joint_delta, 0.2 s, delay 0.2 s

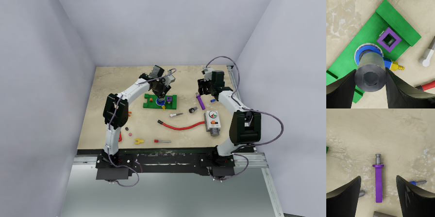R joints 5 92 63 -12 -8 -9, 431 -256 142, 73 20 -65, 27 -96 1, 56. L joints -32 122 104 -41 12 19, 416 16 104, 30 -44 -85, -82 -58 1, 44. Camera -163 8 966, 48 0 -88, -1 -100 -1

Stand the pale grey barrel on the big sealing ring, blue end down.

R500500500500500500499 L504514502495485509487
